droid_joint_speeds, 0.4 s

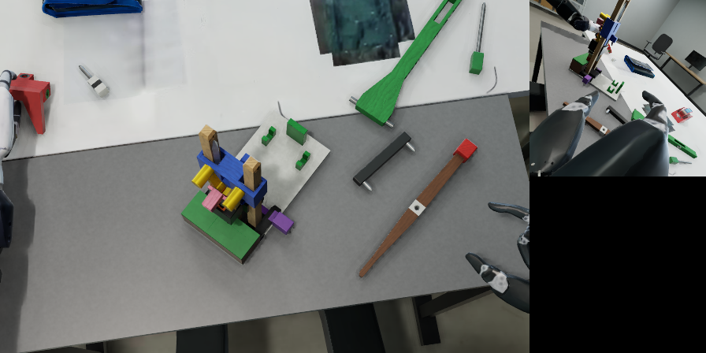R joints 7 -62 32 -25 5 -19 -44, 320 -249 177, 52 84 -16, 77 -38 51, 57, tips 21 83 176, 23 157 190, 2 93 123, -16 98 125, -34 101 121. L joints -40 39 -40 45 39 2 30, 623 339 43, 70 -17 -70, 68 -15 72, 34, tips 11 89 170, 14 143 182, 20 94 118, 37 92 111, 53 94 119. Camera 182 26 1018, 27 -3 -96, -11 -99 0

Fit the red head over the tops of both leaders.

[0.00, 0.00, 0.00, 0.00, 0.00, 0.00, 0.00, 0.34, 0.000, 0.000, 0.000, 0.000, 0.000, 0.000, 0.000, 0.000, 0.000, 0.000, 0.000, 0.000, 0.000, 0.000, 0.000, 0.00, 0.00, 0.00, 0.00, 0.00, 0.00, 0.00, 0.61, 0.000, 0.000, 0.000, 0.000, 0.000, 0.000, 0.000, 0.000, 0.000, 0.000, 0.000, 0.000, 0.000, 0.000, 0.000]
